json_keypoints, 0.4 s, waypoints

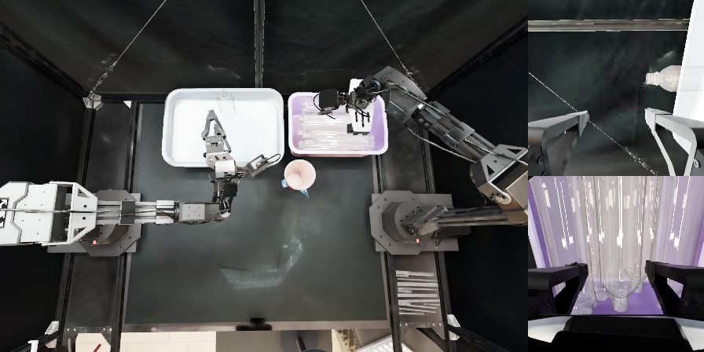R 295 -276 144, -2 -2 -100, 100 -2 -2, 59. L 239 104 274, 100 5 0, 0 0 -100, 66. Camera -2 0 857, 18 -3 -98, 0 -100 3
{"right": {"points": [297.9, -273.7, 263.9, 255.8, -274.7, 144.8, 334.6, -276.5, 143.1]}, "left": {"points": [119.5, 97.9, 273.9, 239.4, 104.0, 231.1, 239.3, 103.5, 316.8]}}

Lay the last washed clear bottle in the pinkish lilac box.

{"right": {"points": [290.9, -294.2, 345.9, 250.5, -294.5, 226.2, 329.9, -296.4, 225.7]}, "left": {"points": [119.2, 98.1, 273.9, 239.0, 103.7, 230.3, 239.1, 103.1, 317.2]}}
